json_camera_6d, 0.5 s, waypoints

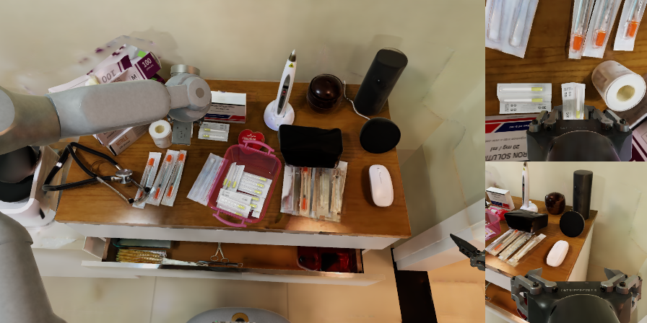R 459 128 701, -30 -40 87, 94 -30 18, 102. L -156 -108 977, -13 7 99, -99 -9 -13, 35. Camera 852, 0 -44 -90
{"right": {"position": [0.459, 0.128, 0.701], "rotation": [-0.185, -0.865, -0.467, 0.937, -0.298, 0.181], "gripper": 0.102}, "left": {"position": [-0.156, -0.108, 0.977], "rotation": [-0.077, 0.994, -0.083, -0.988, -0.087, -0.128], "gripper": 0.035}}

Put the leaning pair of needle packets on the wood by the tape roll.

{"right": {"position": [0.459, 0.128, 0.701], "rotation": [-0.185, -0.865, -0.467, 0.937, -0.298, 0.181], "gripper": 0.102}, "left": {"position": [-0.156, -0.109, 0.978], "rotation": [-0.083, 0.993, -0.082, -0.987, -0.093, -0.130], "gripper": 0.050}}
